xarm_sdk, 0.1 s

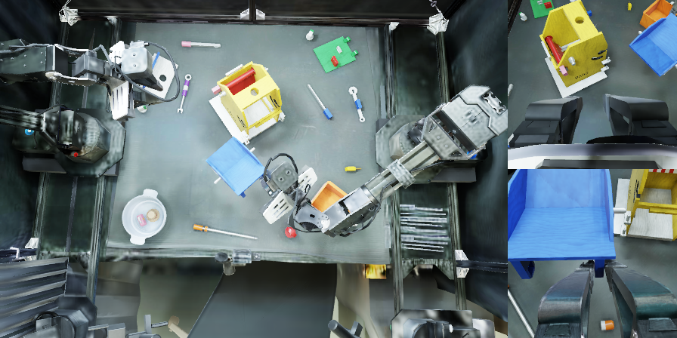R -118 -40 203, 56 58 -59, 70 -71 -4, 8. L 38 196 321, 9 -63 -77, -99 -13 -1, 21. Camera -267 -11 1064, 19 0 -98, 2 -100 1
right.set_servo_cartesian([-118.3, -39.5, 202.7, -176.1, -53.6, 41.6])
right.set_gripper_position(103)
left.set_servo_cartesian([37.7, 195.6, 321.5, -179.6, -39.7, -83.0])
left.set_gripper_position(282)

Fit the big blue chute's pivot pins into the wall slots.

right.set_servo_cartesian([-102.6, -77.6, 199.9, -177.3, -53.7, 41.3])
right.set_gripper_position(0)
left.set_servo_cartesian([37.8, 195.7, 321.6, -179.6, -39.7, -83.0])
left.set_gripper_position(272)
